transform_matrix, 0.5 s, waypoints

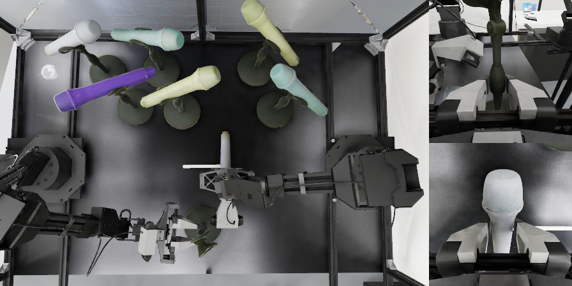R -25 -59 23, 10 -1 -99, -1 100 -1, 34. L -176 9 127, -9 -99 -12, -100 9 0, 24. Camera 4 -14 927, 8 -1 -100, 0 -100 1
right matrix: -0.994 -0.009 0.105 -0.025 -0.009 1.000 -0.005 -0.059 -0.105 -0.006 -0.994 0.023; gripper: 0.034
left matrix: -0.015 -0.996 -0.092 -0.176 -0.124 0.093 -0.988 0.009 0.992 -0.004 -0.125 0.127; gripper: 0.024

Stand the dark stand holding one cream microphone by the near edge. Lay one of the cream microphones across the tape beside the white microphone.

right matrix: -0.994 -0.009 0.107 -0.024 -0.009 1.000 0.002 -0.060 -0.107 0.001 -0.994 0.022; gripper: 0.049
left matrix: -0.019 -0.995 -0.100 -0.181 -0.141 0.102 -0.985 0.010 0.990 -0.004 -0.142 0.120; gripper: 0.047
